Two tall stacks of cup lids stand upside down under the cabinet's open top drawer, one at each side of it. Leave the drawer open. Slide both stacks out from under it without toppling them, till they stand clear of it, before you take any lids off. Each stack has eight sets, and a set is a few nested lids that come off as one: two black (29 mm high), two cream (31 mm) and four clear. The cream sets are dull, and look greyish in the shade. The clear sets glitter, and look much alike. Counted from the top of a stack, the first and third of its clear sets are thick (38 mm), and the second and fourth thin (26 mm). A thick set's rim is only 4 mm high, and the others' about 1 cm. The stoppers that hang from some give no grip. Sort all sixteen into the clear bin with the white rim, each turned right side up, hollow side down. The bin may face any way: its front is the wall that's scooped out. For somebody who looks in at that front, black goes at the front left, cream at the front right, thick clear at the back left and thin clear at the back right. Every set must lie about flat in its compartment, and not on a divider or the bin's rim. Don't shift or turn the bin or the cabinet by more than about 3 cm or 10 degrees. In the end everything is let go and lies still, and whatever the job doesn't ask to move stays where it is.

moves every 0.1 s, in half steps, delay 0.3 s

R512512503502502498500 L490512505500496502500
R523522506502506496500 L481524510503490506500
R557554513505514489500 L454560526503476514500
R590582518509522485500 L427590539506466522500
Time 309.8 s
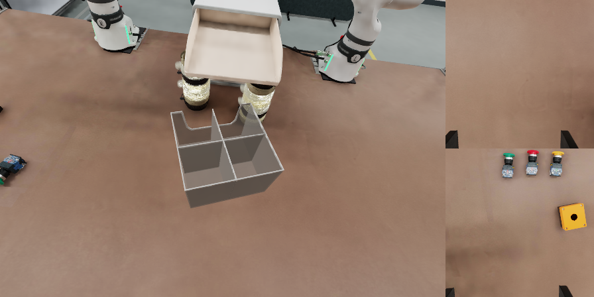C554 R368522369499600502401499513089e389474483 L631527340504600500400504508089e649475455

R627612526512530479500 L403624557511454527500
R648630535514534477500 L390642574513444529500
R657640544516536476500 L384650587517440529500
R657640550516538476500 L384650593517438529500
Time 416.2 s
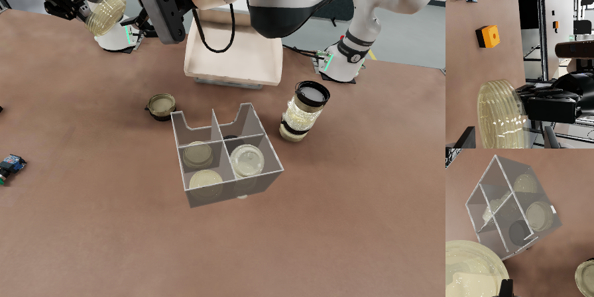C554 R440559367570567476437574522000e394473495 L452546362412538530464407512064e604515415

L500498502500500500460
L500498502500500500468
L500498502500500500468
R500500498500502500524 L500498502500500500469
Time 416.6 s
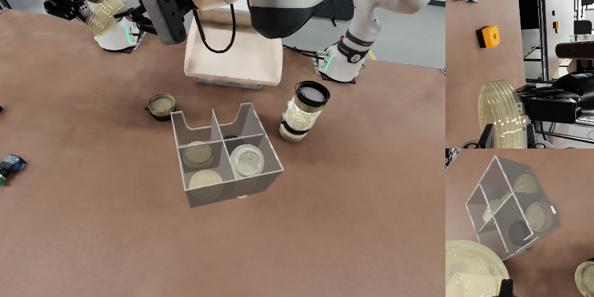C554 R440559367570567476437574522000e394473495 L452546362412538530464407512032e604515415

R502500498500502500524
R498498500500502500524
R498496502500500500510
R483480510 L502500500498502500490
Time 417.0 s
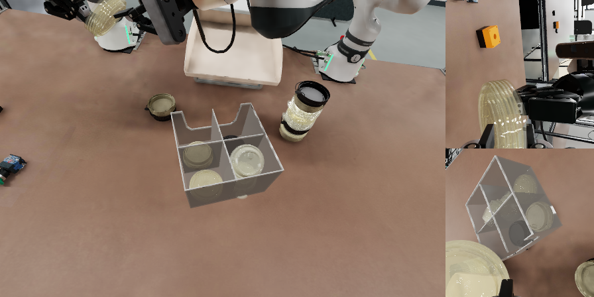C554 R440559367570567476437574522014e394473495 L452546362413538530464407512032e604515415

R465464515 L504502498494502501490
R462472528501498506500 L519512486476508500490
R464486542503496514500 L532520475456514500490
R492544563507492531500 L556536455426528499490
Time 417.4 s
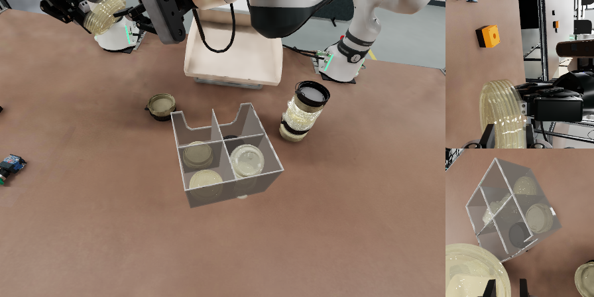C554 R439557366570567475437575522024e394473497 L452546362413538531464407512031e604515415

R519594581510490545500 L577548443403538497490
R545642594513488559500 L592560435389550494490
R561670599514486567500 L602564432382558489490
R566678602515484571500 L606566434384568485490
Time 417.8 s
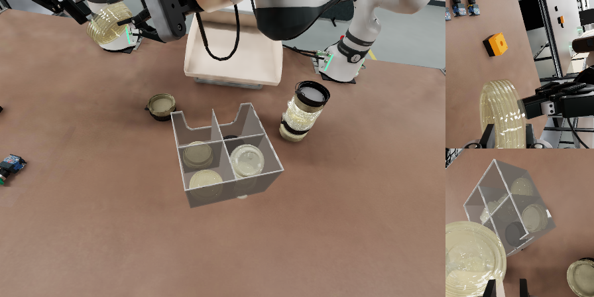C554 R436559371565572477431569520024e395474500 L457550356415546527468416543031e606515414

R565678598514482569500 L606566434384572483490
R563676591514480567500 L605566436390580480490
R564678582516480565500 L603566436394584478490
R560660565517482555500 L603566436399590473490
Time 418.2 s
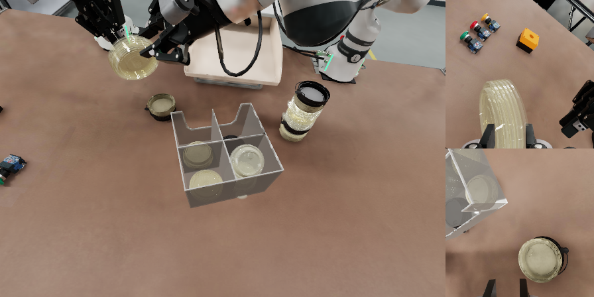C554 R447584387538591487410540517024e400474501 L471559344426565518487459590031e610513413

R557640551516486545500 L602564434403594471490
R542598524515490527500 L602562434409600468490
R532562503511494515500 L600560435414604466490
R523528488507498505500 L595558437422604463490
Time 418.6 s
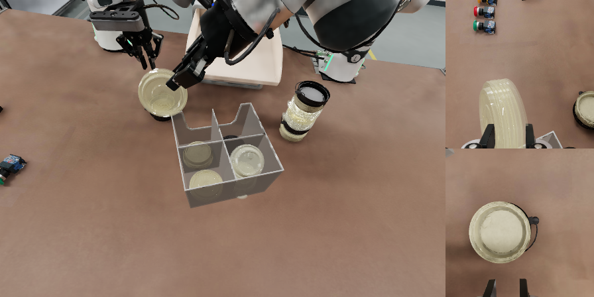C554 R454609402506600495401507510024e404475492 L486569333441580508528511595031e613512411

R516510480 L589558438430602462490
R513502485 L568550450447586467490
R511498487 L548542459461570471490
R509500489 L526530476476546482490
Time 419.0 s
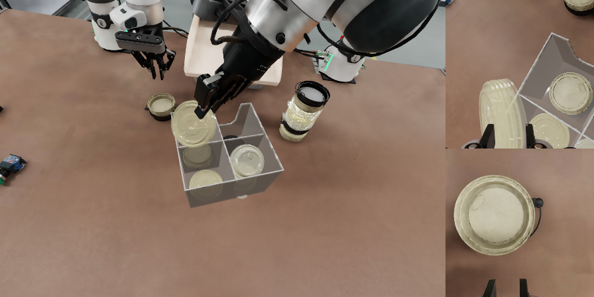C554 R457616404501600500400501508024e404475480 L502578322459591497574535557031e614512410

R507500489 L507518485487528491490
R507502491 L497512490494516497490
R506502495 L493508493496512498490
R504504498 L493506495498508498490
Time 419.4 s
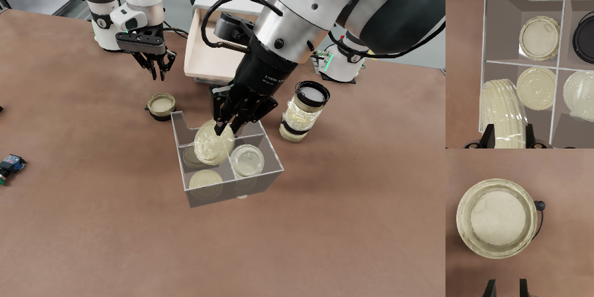C554 R458616403501600499400501508024e404476479 L509582318469595492590532529031e615513409

L493506495498508500490
L491508495498506500490
L491508495
R498498502 L492506497
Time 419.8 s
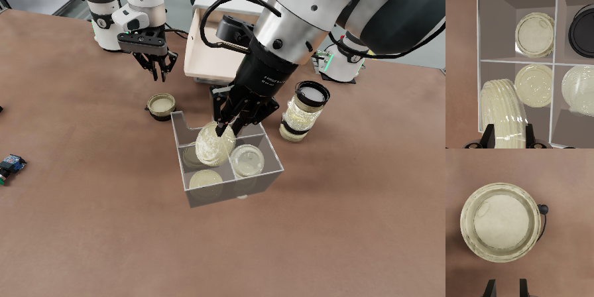C554 R459616402500600499400501508024e404476477 L509582318469595492591532527031e615513409

R498498502 L492502499
R498498502 L494500501
R496496502
R496496500
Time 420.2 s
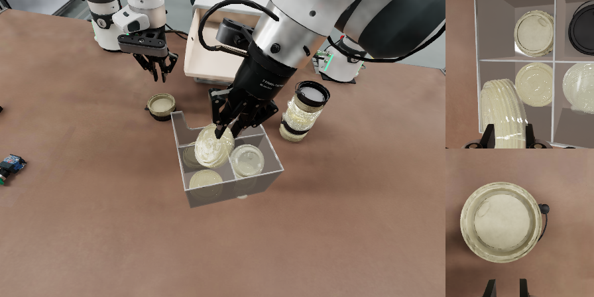C554 R459617402501600500400501508024e403476476 L508583317469595492591532524031e614515408

R496496500 L504498502
R496496500 L504498502
R496496500 L504498502
R496496500 L502498504
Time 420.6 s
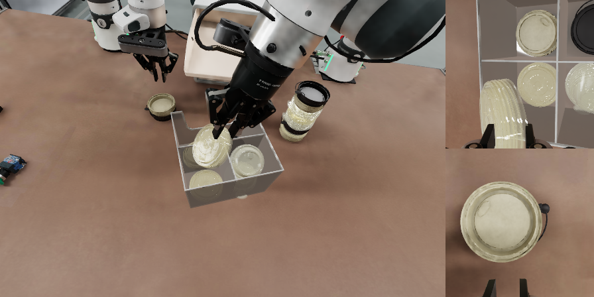C554 R459616402500600500400500508024e403476477 L508583317469595492591532524031e614515408

R496496500 L502498504
R496496500 L502498504
R496498500 L502498504
R498498502 L502498504
L502498504
L502498504
L502498504
R498502504 L502498504
R498502504 L502498504
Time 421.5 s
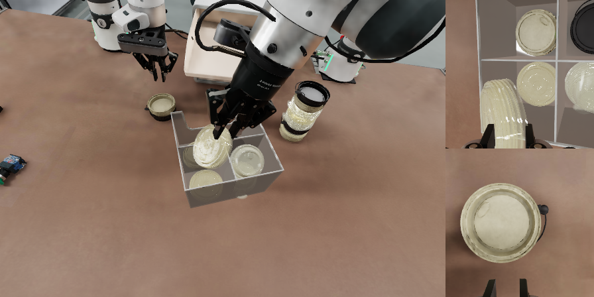C554 R459616402500600500400500508024e403476477 L508583317469595492591532524030e614515408

L502498504
L502498504
L502498504
hold
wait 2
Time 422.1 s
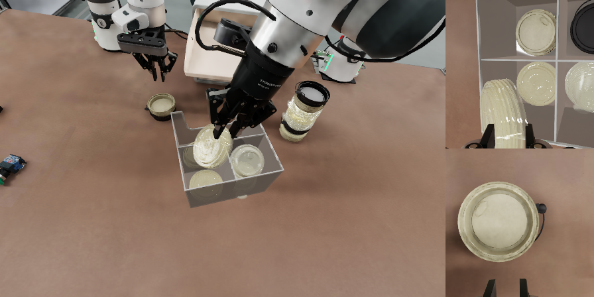C554 R458616402500600500400500508024e404476477 L508583317469595492591532524030e614515408

hold
hold
hold
hold
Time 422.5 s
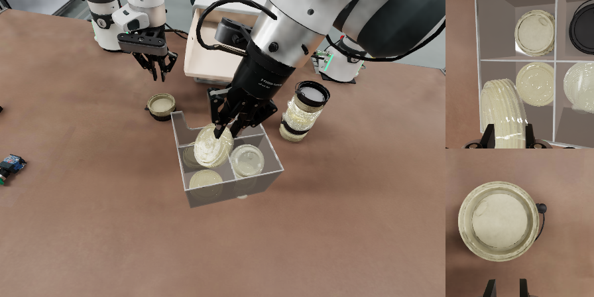C554 R458616403500600500400500507024e404476478 L508583317469595492592532524030e614515409

hold
R497506490 L496510498
R490512483 L494520499500500498490
R476528460 L488550497
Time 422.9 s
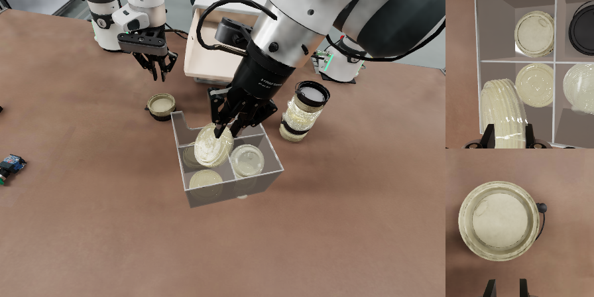C554 R458616403500600500400500508024e404476478 L508583317469595492592532524030e614514409

R462544441 L482576496501500494490
R457560428 L473602490499500494490
R459572423 L464622485499498492490
R476574436508498497500 L460618478495498492490
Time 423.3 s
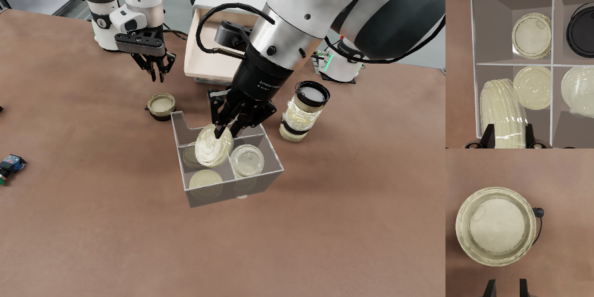C554 R455616399500600498400500508024e403476475 L509586319470595494592530524030e613516408

R493570448508500495500 L459606472493498493490
R507562465506500497500 L466588475493500493490
R512554475 L470572475491500495490
R512542483 L476556474491500495490
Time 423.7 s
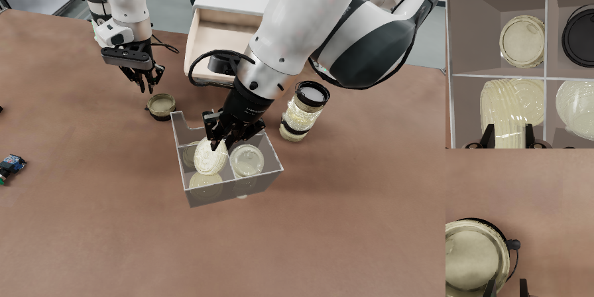C554 R448624392499600498400499508024e400478466 L506601320473596497593527526030e610522407

R513532485 L480546476492500497490
R511524485 L482534476490498497490
R509520485 L484526477490500497490
R507518485 L486520477490500497490
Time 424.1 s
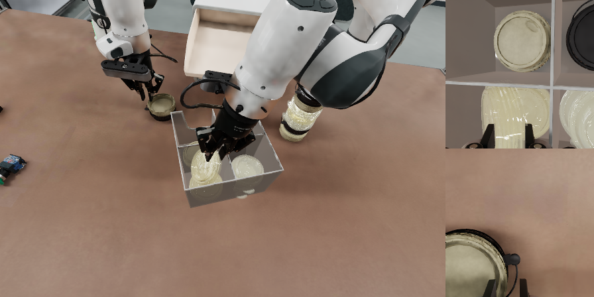C554 R448629391500600499400500508024e398481459 L504610320474596498593526526030e607528405

R507518485 L486516477490500497490
R507518487502498500476 L486516477490500497490
R505518491502498500476 L486516477490500497490
R504512496502498500476 L486512477490498497514
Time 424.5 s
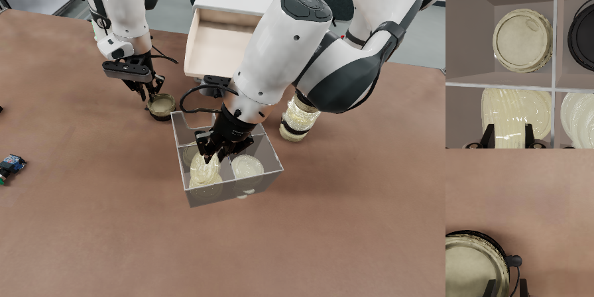C554 R449629390500600499400500508024e398482458 L504611320474596498593526526030e607530405

R502506500502498500493 L488504477492498499507
R500502504 L492492479494498501507
R497500508 L500486482
R497494508 L509482489
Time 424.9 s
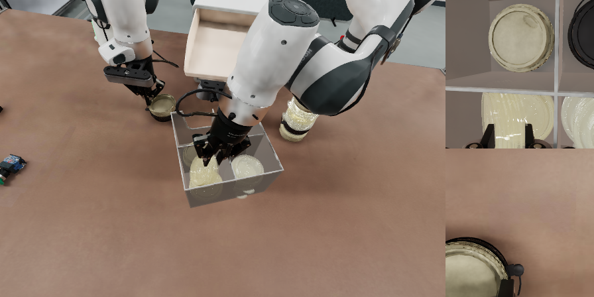C554 R450631388500600499400500508002e397483455 L502615319476597495594525525036e605533405

R497486508 L512478497
R497472508 L514460505
R497456508 L519442510
R497426508 L526410516
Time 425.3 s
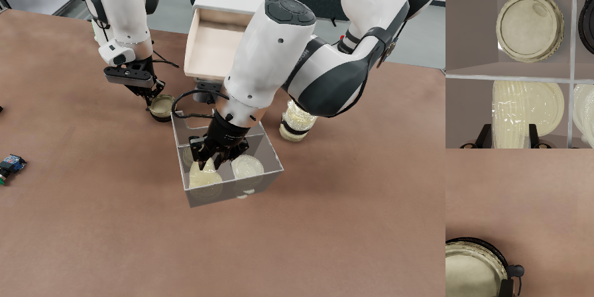C554 R450631388500600499400500508001e397483455 L501613316475596492593526525037e604535405

R494396505 L532384519506502497500
R490374497500496496499 L556390537511502489464
R485362491499494494499 L575410555514502483464
R483360467506486477499 L606450579522502472465
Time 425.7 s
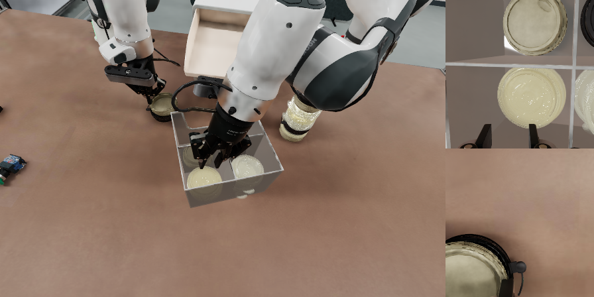C554 R451627388501600502400501508001e398482458 L502605314475596491593527525037e605532406

R483364447511480463499 L628486599527502465482
R486358415517470442500 L626504599525504466500
R490350388521464428500 L613508590521504470500
R496344370520462416500 L583504569514502479500
